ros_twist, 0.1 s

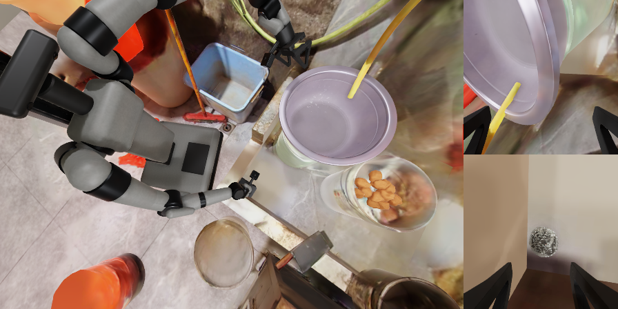R 426 -111 97, -12 30 -95, 90 -36 -23, 51. L 564 339 551, 57 -27 -77, -53 60 -60, 88. Camera 465 -149 1063, -16 21 -97, 98 17 -12

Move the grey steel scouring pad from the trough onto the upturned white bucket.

right_twist: {linear: {x: -0.004, y: -0.005, z: -0.046}, angular: {x: 0.00, y: 0.00, z: 0.00}}
right_gripper: {position: 0.050}
left_twist: {linear: {x: 0.000, y: 0.000, z: 0.000}, angular: {x: 0.00, y: 0.00, z: 0.00}}
left_gripper: {position: 0.090}
